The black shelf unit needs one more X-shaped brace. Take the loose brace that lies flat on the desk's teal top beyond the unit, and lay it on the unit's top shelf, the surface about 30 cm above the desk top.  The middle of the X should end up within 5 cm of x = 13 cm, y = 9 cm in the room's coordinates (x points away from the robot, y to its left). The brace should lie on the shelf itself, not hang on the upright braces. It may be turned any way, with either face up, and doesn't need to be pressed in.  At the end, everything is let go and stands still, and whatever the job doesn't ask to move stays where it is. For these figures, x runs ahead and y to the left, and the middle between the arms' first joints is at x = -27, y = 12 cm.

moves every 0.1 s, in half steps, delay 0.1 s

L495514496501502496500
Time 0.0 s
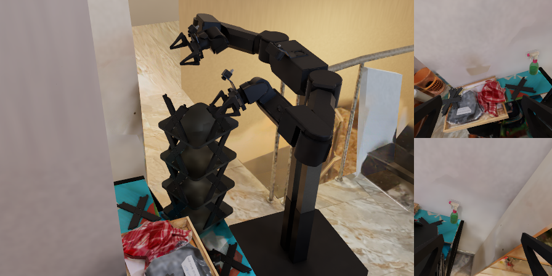C534 R466701692412532466457471585099e495695777 L502705590413536468479531593099e580697544

R501494498 L488528491505504493500
R500494500 L479552482509504486494
L475564470511502483494e522522493
L480548467507498488500e517510494
L478544468504498489493
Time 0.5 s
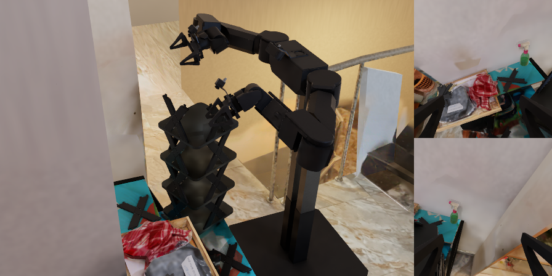C534 R466701692412532466457471585099e495695777 L498715590415546477489527596093e582701543

L471562474508502484493
L467576467509500480500
L478542468506496489500
L477540470506496489494
L470554478507502486494
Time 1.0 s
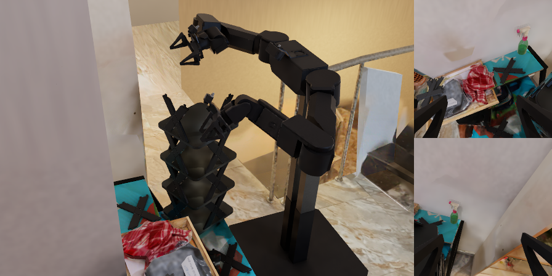C534 R466701692412532466456471585099e495695777 L492728588420558484498523597083e582705543

L463570474509502482500
L472546477507500488500
L469542485506500489493
L463552495507506488493
L456572492508506484500
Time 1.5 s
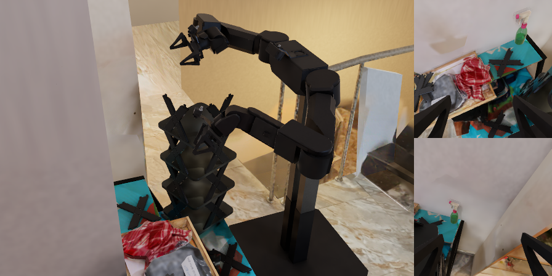C534 R466701692412532466456471585099e495695777 L486740584427568490504518598075e581708543

L470550489507500488500
L470552489505498487494
L465560498507504486494
L458578498508506484500
L473560492505502487500
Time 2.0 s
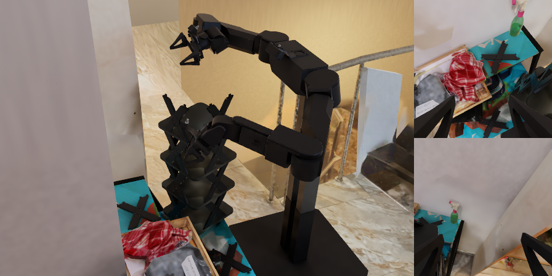C534 R466701692412532466456471585099e495695777 L477753584435576500512510599066e574713545

L474560490503500486493
L467564498505504487493
L461582503506504483500
L475564497503500486500
L475560497502500488500
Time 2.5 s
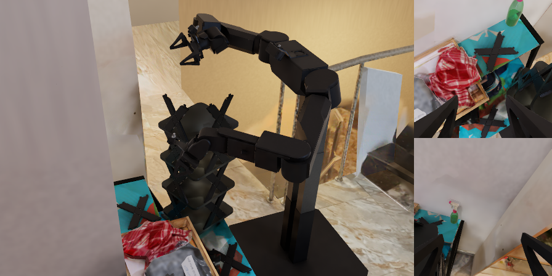C534 R466701692412532466456471585099e495695777 L470766584443582505516505599059e566717549

L473566505502504488500
L467584509504504484500
L480566508502502488500
L480562501501498492500
L476566506501500492500
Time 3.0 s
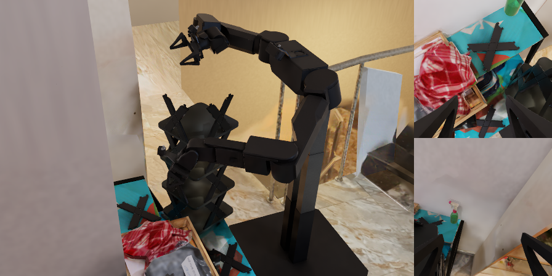C534 R466701692412532466457471585099e495695777 L463777586449585509519501598059e558721553

L474586518500502487500
L484566515499502491500
L486562508498500493500
L483568506
L479584518498500495500
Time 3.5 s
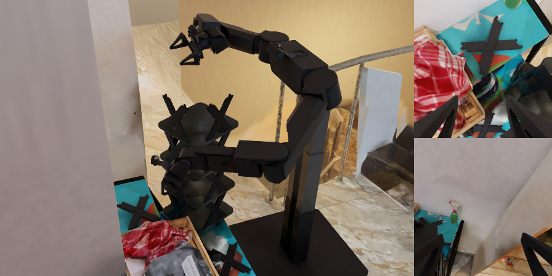C534 R466701692412532466457471585099e495695777 L458790589452587511520498598059e551726559

L489568519498502493500
L488556509498500495500
L485546499
L488552504
L495552509495500496500
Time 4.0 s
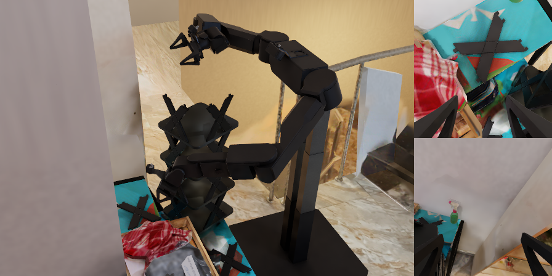C534 R466701692412532466457471585099e495695777 L454802593454588512521497598059e545731565

L494540504495500496500
L496530501
L496528501
L497530501
L499532504
